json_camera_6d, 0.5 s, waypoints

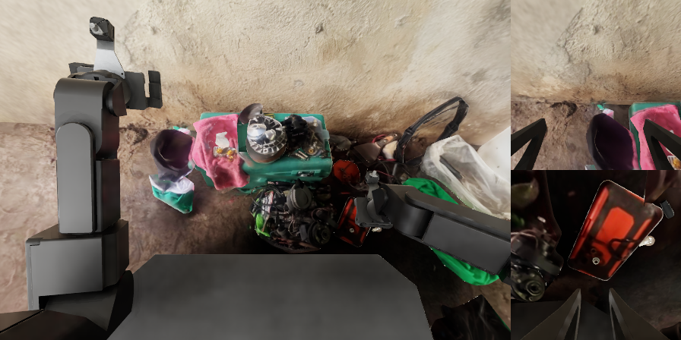R 300 142 632, -1 48 88, 100 6 -2, 29. L -261 -187 476, -12 -50 85, 99 4 17, 99. Base. Camera 760, 0 -50 -87
{"right": {"position": [0.300, 0.142, 0.632], "rotation": [0.063, -0.875, 0.479, 0.998, 0.058, -0.025], "gripper": 0.029}, "left": {"position": [-0.261, -0.187, 0.476], "rotation": [0.119, -0.863, -0.492, 0.985, 0.041, 0.166], "gripper": 0.099}, "base": [0.000, 0.000, 0.000]}

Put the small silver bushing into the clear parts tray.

{"right": {"position": [0.304, 0.181, 0.702], "rotation": [0.070, -0.873, 0.483, 0.998, 0.062, -0.034], "gripper": 0.030}, "left": {"position": [-0.261, -0.187, 0.476], "rotation": [0.119, -0.863, -0.491, 0.985, 0.042, 0.166], "gripper": 0.099}, "base": [0.000, 0.000, 0.001]}
